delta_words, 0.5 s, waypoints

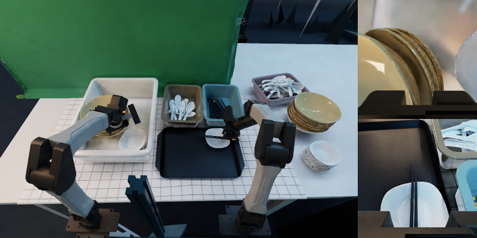R 247 779 526, -70 71 11, 12 -3 99, 25. L -337 699 515, -28 82 50, 39 57 -72, 7. Camera 832, 1 78 63, 100 -1 0

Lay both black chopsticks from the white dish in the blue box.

R left 4 down 19 near 6 tipnear 3 open 1 L right 3 up 1 near 1 tipaway 1 cw 1 tipright 1 close 7
